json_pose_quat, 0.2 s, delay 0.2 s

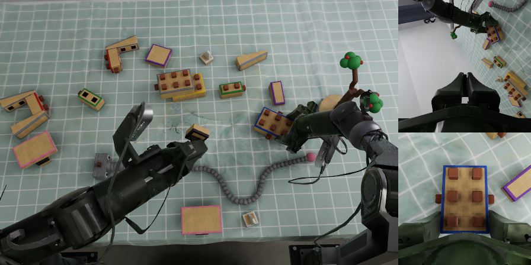R 343 -256 28, 29 37 -88, 87 -50 7, 63. L 192 -16 325, 56 -70 -44, -9 48 -87, 5. Camera 3 -12 856, 38 -1 -93, -3 -100 0
{"right": {"position": [0.343, -0.256, 0.028], "rotation": [0.090, -0.835, -0.494, -0.224], "gripper": 0.063}, "left": {"position": [0.192, -0.016, 0.325], "rotation": [0.233, -0.185, 0.828, -0.475], "gripper": 0.005}}

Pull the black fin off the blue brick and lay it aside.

{"right": {"position": [0.334, -0.249, 0.021], "rotation": [0.114, -0.840, -0.485, -0.215], "gripper": 0.022}, "left": {"rotation": [0.233, -0.185, 0.829, -0.475], "gripper": 0.000}}
